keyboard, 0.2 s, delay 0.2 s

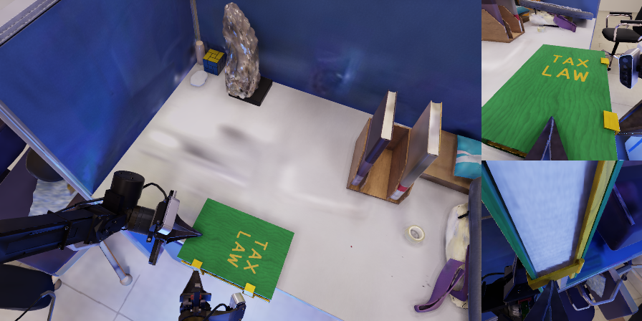R -99 703 130, -9 35 93, -14 92 -36, 0. L -101 683 217, 94 29 -15, -16 0 -99, 0. Camera 747, 0 86 51, 100 0 0

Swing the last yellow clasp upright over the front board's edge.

R> f1 s3 L> a1 r2 s1
